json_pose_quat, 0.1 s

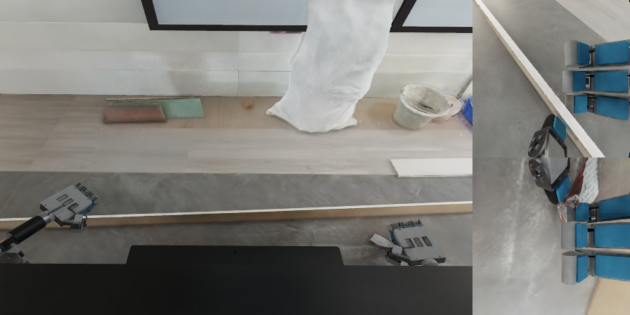R 356 -616 40, -17 -29 -94, -83 55 -2, 0, tips -97 -75 129, -85 -90 120, -50 -87 90, -26 -102 85. L 465 619 66, -11 49 -86, 99 5 -10, 4, tips -99 72 131, -84 91 117, -53 96 103, -27 110 94. Base. Camera 131 -2 953, 59 0 -81, 0 -100 0
{"right": {"position": [0.356, -0.616, 0.040], "rotation": [0.148, 0.465, -0.868, 0.089], "gripper": 0.000, "thumb": [-0.097, -0.075, 0.129], "index": [-0.085, -0.090, 0.120], "middle": [-0.050, -0.087, 0.090], "ring": [-0.026, -0.102, 0.085]}, "left": {"position": [0.465, 0.619, 0.066], "rotation": [0.219, -0.674, -0.691, -0.143], "gripper": 0.004, "thumb": [-0.099, 0.072, 0.131], "index": [-0.084, 0.091, 0.117], "middle": [-0.053, 0.096, 0.103], "ring": [-0.027, 0.110, 0.094]}, "base": [0.000, 0.000, 0.000]}

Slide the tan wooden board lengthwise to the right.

{"right": {"position": [0.349, -0.612, 0.027], "rotation": [0.148, 0.466, -0.868, 0.089], "thumb": [-0.097, -0.074, 0.129], "ring": [-0.025, -0.102, 0.084]}, "left": {"rotation": [0.219, -0.674, -0.691, -0.142], "gripper": 0.003, "thumb": [-0.100, 0.072, 0.131], "index": [-0.084, 0.091, 0.118]}}
